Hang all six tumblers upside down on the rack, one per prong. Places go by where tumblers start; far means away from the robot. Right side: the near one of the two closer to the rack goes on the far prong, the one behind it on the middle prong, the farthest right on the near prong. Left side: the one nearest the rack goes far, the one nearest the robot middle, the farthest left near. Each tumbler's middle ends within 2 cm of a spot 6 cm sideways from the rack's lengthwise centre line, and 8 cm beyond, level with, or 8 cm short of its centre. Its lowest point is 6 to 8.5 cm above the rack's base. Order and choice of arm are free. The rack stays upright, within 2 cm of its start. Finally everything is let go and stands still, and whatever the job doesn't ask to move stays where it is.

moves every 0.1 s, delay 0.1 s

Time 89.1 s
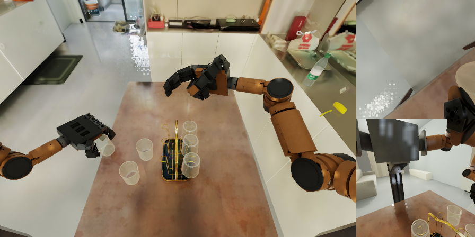C548 R503595362445517418553431450106e600617302 L408676360498599490493510599045e334577322 E500549

R461495460535488489500e483492502
R466494464533489491500e484493501
R470494468531490493500e486493501
R475494472528492494500e488494501
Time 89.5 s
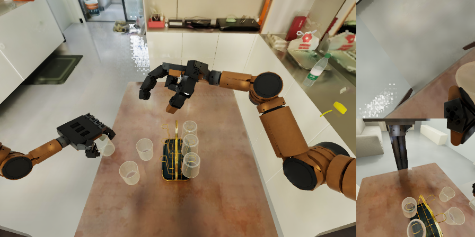C548 R487594346465566433555457428106e592614303 L408676360498599490493510599045e334577322 E500549

R480494477525493495500e490495501
R484494482520494496500e491495501
R488496487514496498500e494496500
R494498493508498499500e497499500
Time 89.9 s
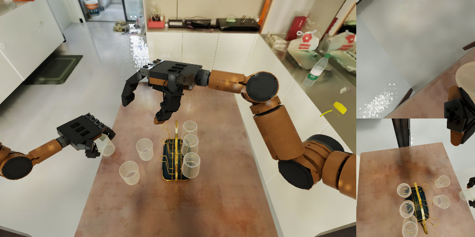C548 R479591337476588458560479423106e588612303 L408676360498599490493510599045e334577322 E500549

R498499497e499499500
hold
hold
hold
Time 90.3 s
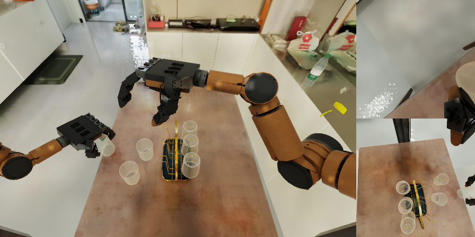C548 R478591335477590462561483422106e588612303 L408676360498599490493510599045e334577322 E500549

hold
L498501501502501501500e501501500
L495505503507504505500e505504502
L493509506512508511500e511508504
L493509508518512515500e517511506
L496505511524516516500e522514507
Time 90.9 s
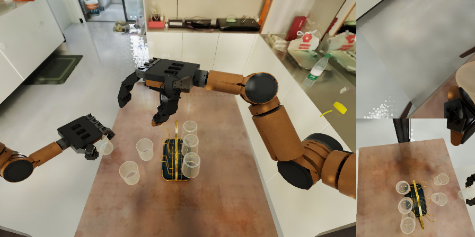C548 R478591335477590462561483422106e588612303 L405679362485599506502495600045e338580323 E500549

L505498511529520517500e527516507
L517487510535523517500e532518507
L531475506539526514500e535518507
L545463497542529509500e539517506
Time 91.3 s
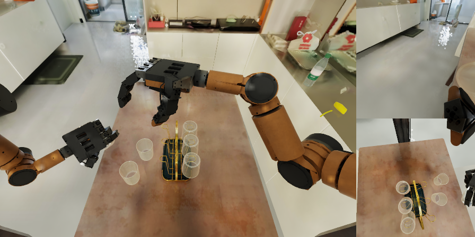C548 R478591335477590462561483422106e588612303 L409674368471575559539453579045e350586326 E500549

L555452486545531503500e541516504
L562445469545532498500e543515502
L561439455542531491500e543512500
L553438445539531486500e542510498
